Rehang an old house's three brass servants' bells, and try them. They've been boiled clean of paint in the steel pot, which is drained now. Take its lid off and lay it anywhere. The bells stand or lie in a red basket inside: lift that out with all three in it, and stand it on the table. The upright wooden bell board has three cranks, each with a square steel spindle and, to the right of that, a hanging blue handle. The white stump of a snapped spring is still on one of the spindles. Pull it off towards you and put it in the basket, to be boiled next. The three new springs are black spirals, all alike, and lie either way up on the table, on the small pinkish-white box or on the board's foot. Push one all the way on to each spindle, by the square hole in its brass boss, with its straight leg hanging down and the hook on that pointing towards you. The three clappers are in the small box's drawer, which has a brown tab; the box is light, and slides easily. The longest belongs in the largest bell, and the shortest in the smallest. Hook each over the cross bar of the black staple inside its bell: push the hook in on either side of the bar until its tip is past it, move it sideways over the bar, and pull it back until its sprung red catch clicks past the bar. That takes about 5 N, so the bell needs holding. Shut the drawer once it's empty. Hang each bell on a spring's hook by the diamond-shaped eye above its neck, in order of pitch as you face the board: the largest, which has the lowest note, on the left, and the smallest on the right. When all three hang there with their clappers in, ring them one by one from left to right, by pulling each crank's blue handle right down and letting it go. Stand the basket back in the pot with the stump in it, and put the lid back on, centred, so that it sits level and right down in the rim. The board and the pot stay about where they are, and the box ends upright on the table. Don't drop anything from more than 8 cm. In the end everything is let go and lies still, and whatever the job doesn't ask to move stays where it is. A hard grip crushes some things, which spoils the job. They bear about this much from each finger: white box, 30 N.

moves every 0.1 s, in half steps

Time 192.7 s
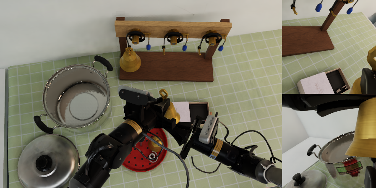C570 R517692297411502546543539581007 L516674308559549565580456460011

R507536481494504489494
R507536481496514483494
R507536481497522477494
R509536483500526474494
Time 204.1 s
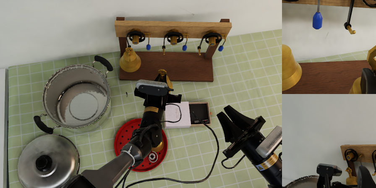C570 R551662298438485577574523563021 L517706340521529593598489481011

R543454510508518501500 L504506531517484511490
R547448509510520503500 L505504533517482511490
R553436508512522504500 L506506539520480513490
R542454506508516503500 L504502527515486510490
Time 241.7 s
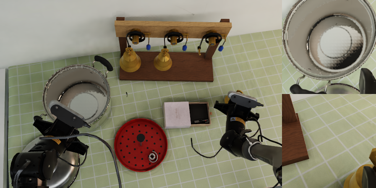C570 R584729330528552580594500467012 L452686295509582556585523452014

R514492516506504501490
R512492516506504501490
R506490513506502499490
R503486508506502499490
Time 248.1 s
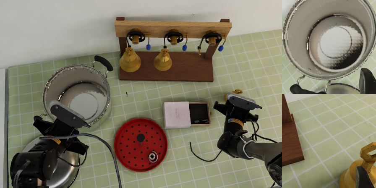C570 R585731331532549581594498465025 L452686295509582556585523452014

R509526536
R505518521
R501512510
R500508502499500504475
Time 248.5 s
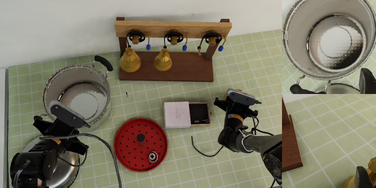C570 R586733335531549581594498465018 L452686295509582556585523452014

R500506500499500504475
R500504500499502504489
R500504500498502502490
R500504498498500502490
R500484498
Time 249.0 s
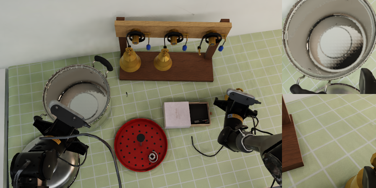C570 R586734335531550581594499465011 L452686295509582556585523452014

R502466498
R500456498
R500448500
R500460498506500499490
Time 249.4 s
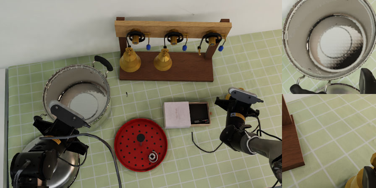C570 R586730334530553580594499465011 L452686295509582556585523452014

R499478496506500501490
R499490492506500501490
R499492490506500501490
R501488494506500501490
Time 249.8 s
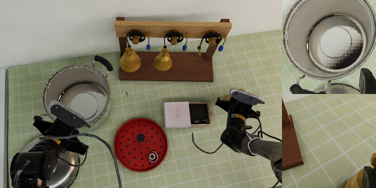C570 R586730332530553579594500465011 L452686295509582556585523452014

R500484498506498499490
R500482500507498497490
R500482502507498497490
R500482502507500497490
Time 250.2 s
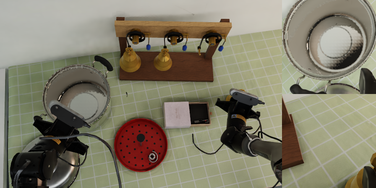C570 R586730332530553580594500465011 L452686295509582556585523452014

R500484502507500497490
R500488500
R502494500
hold
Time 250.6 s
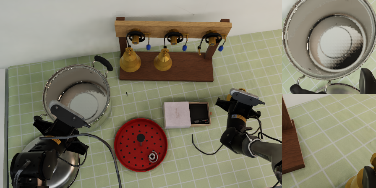C570 R586728332530550581594500465011 L452686295509582556585523452014

hold
hold
R500514500504500501490
R500526500508500501490
R500534500508500499490
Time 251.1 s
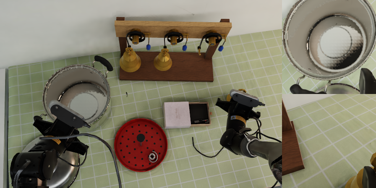C570 R586730332530548582594501465011 L452686295509582556585523452014

R498536500506500499490
R498530500
R498526500
R500518498
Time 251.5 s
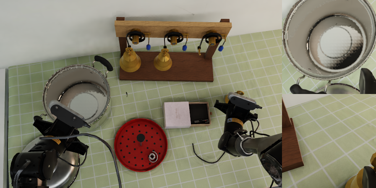C570 R586733333531545584593502465011 L452686295509582556585523452014

R500514498
R500510498
R500510498
R500510498
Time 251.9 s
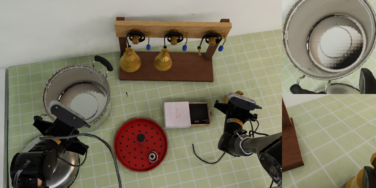C570 R586734333531545584594502465011 L452686295509582556585523452014

R500510498
R500508498498498498520
R500508498498500500520
R500508498498500500515
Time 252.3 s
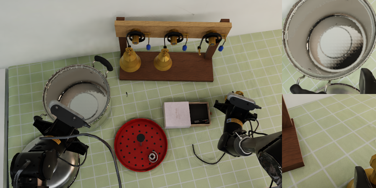C570 R586733333531544584594502465029 L452686295509582556585523452014

R503510496
R501508496
R501506496
R500504498
R496496485
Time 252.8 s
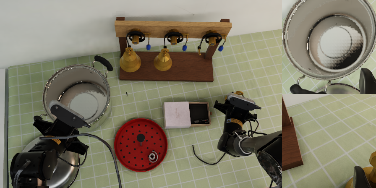C570 R586734333531545584594501465029 L452686295509582556585523452014

R492488473
R488476458
R487466452498502502500
R490468458492502503494
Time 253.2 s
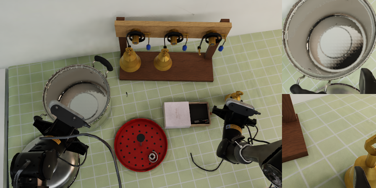C570 R583731327530545584594501466028 L452686295509582556585523452014

R493476467488502502494
R497488479488502502500
R499494490494500501500
R497496495
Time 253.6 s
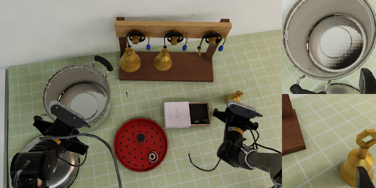C570 R583729323531550581594500465024 L452686295509582556585523452014

R496494499
R496494499
R498494500
hold
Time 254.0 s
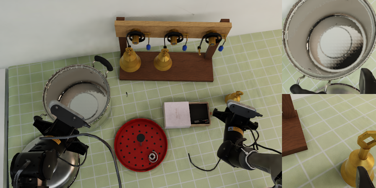C570 R583728323530550582594500465024 L452686295509582556585523452014

hold
hold
hold
hold
R506510517
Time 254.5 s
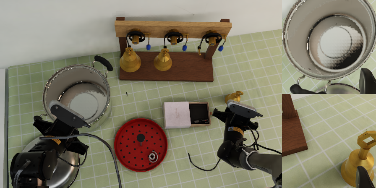C570 R583728323530550581594500465024 L452686295509582556585523452014

R513518532498500498500
R516524545
R511526550
R507524546
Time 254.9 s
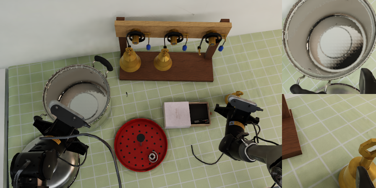C570 R586732329531551581594498465024 L452686295509582556585523452014

R506520541
R504514529
R501508518
R499506510
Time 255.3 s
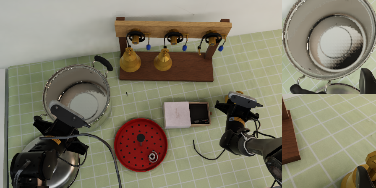C570 R587733332530551581594498466024 L452686295509582556585523452014

R497504508
R499504508
R499504508
R499502506502500500476
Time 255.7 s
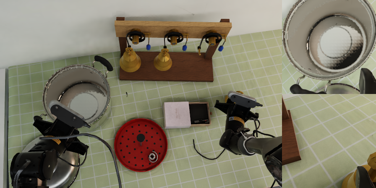C570 R586734332530551581594499466018 L452686295509582556585523452014

R499500504502500500476
R500500502502502498489
R500502500500500500489
R500500500500500500489
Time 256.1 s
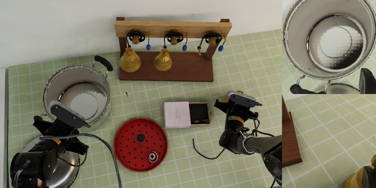C570 R586734333530550581594499466011 L452686295509582556585523452014

R500482498
R502464498
R502456498
R502446502
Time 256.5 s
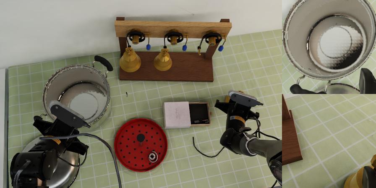C570 R586732332529553580594499466011 L452686295509582556585523452014

R501460504506502501490
R497478504506502501490
R498486502506502501490
R497486504506500501490
R499486504506500501490
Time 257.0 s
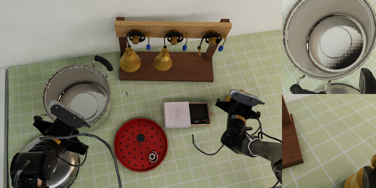C570 R586730332530553580594499466011 L452686295509582556585523452014

R502486502506502501490
R500486502
R499486504
R501486504
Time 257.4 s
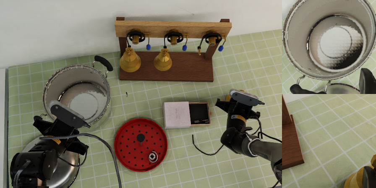C570 R586730332530552580594500465011 L452686295509582556585523452014

R502486502
R500488502
R500490502
R500494500
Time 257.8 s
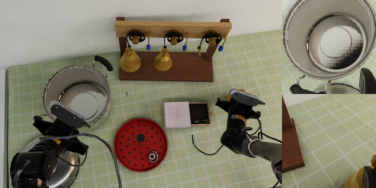C570 R586729332530551581594500465011 L452686295509582556585523452014

R502498500
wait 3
R500512500
R498526500
R498534500
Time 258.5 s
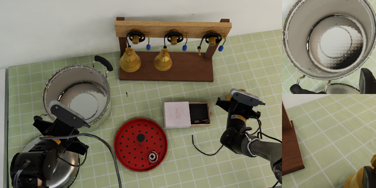C570 R586729333531550581593501464011 L452686295509582556585523452014

R498538498
R499534496
R499530496
R501524494
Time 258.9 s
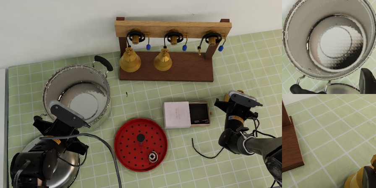C570 R586733333530550581593502464011 L452686295509582556585523452014

R501518494
R501514494496498497520
R501514494496498497520
R501514494496498497514
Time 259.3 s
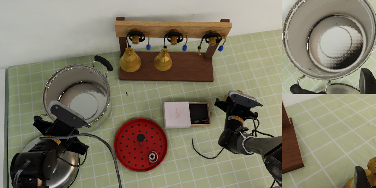C570 R586732333531548582593502464029 L452686295509582556585523452014

R501518492494498499500
R499520492494498499500
R501516492494498499500
R501512494
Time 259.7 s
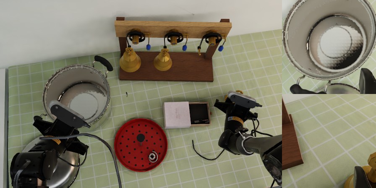C570 R586734333530549582594501465029 L452686295509582556585523452014

R496500485
R492490475
R487478462
R488466456
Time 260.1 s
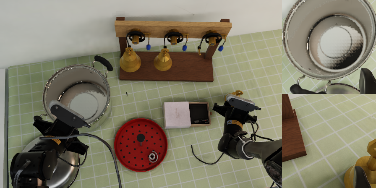C570 R584732329529550582594501466029 L452686295509582556585523452014

R493470463500504502495
R498480473498504500495
R499486480
R497488481
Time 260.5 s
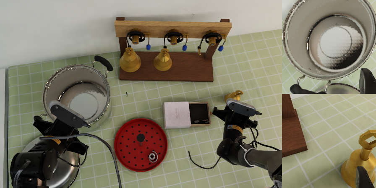C570 R583729324530550581594500465025 L452686295509582556585523452014

R498490486
R501490492
R503492496
R504492499
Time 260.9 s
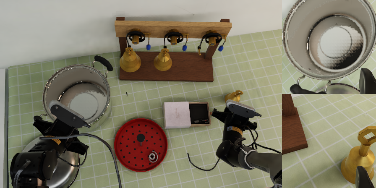C570 R582729323530551581594500465025 L452686295509582556585523452014

R504492499
R504492499
R502494500
hold
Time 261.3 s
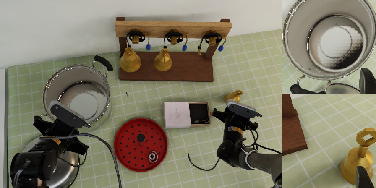C570 R583728323530551581594500465025 L452686295509582556585523452014

hold
hold
hold
R505506521
R511516538500504498500
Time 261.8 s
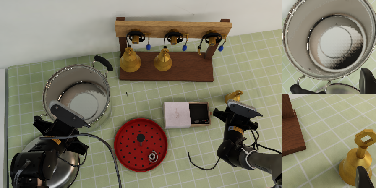C570 R583729324531550581593500464025 L452686295509582556585523452014

R511522550
R509528552
R507526546
R506526539
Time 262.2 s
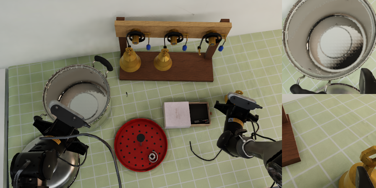C570 R586732331533549580593498462025 L452686295509582556585523452014

R500520526
R496514516
R495510509
R495510505
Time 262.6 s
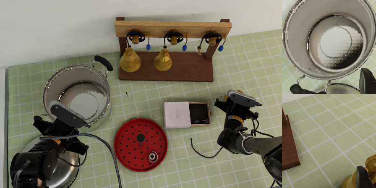C570 R587733333533549580593498463025 L452686295509582556585523452014

R495510505
R495510505
R497508506500500502475
R499504504500500500475
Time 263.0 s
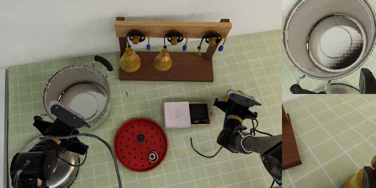C570 R586734333532550580593499463011 L452686295509582556585523452014

R500502502500500500489
R500502500500500500490
R500502500500500500490
R502482500
R502464500
R500456498
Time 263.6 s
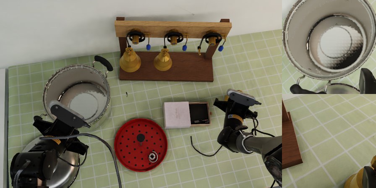C570 R586733333532552579593499464011 L452686295509582556585523452014

R502446500
R504460501506500501490
R502476498506498501490
R503486496506496501490
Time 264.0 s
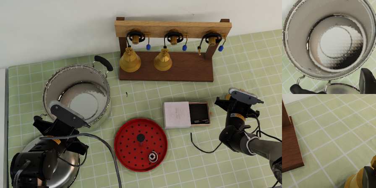C570 R586730333531552579593499464011 L452686295509582556585523452014

R503488496506496501490
R504486499506498501490
R504482499506500499490
R504482499
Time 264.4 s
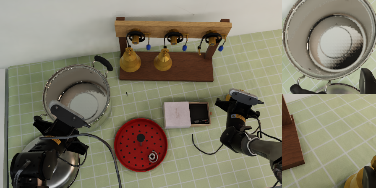C570 R586730333530552580594500465011 L452686295509582556585523452014

R504482499
R504482499
R502484500
R502488500
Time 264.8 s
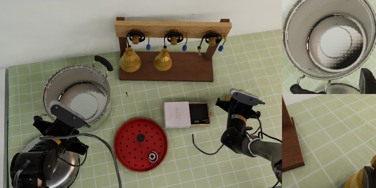C570 R586729332530551580594500465011 L452686295509582556585523452014

R502492500
R502496500
hold
hold
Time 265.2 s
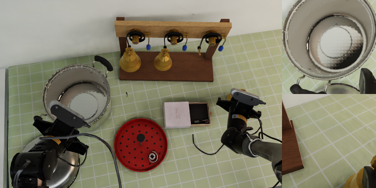C570 R587728333530550581594500465011 L452686295509582556585523452014

hold
R498512500
R496526499500500502490
R496532499
R496538499
